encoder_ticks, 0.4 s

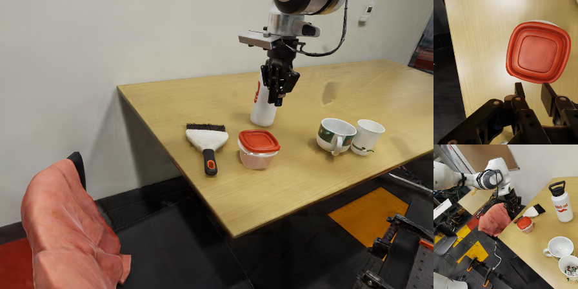R joints -25 30 10 -100 -5 120 99, 593 -164 215, -16 7 -98, 91 -38 -17, 26. Camera 261 540 534, 49 -68 -54, -75 -64 12
1765,2386,2164,911,1992,3411,3169,26

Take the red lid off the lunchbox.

1780,2596,2138,1137,2011,3380,3269,25
